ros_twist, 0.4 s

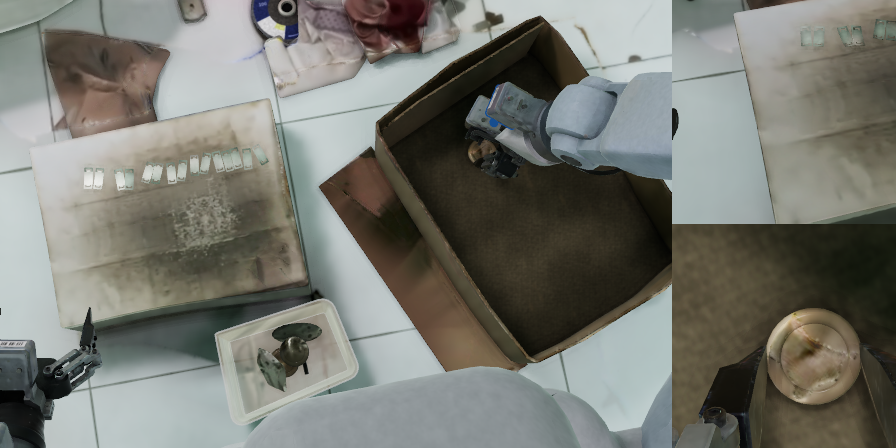R 410 -250 18, 17 24 -96, 81 -59 0, 39. L 274 326 260, 81 -15 -56, -19 -98 0, 101. Camera 103 22 1440, 17 -3 -98, -19 -98 0

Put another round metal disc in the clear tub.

right_twist: {linear: {x: -0.039, y: 0.060, z: 0.152}, angular: {x: 0.00, y: -0.01, z: 0.00}}
right_gripper: {position: 0.028}
left_twist: {linear: {x: 0.000, y: 0.000, z: 0.000}, angular: {x: 0.00, y: 0.00, z: 0.00}}
left_gripper: {position: 0.101}
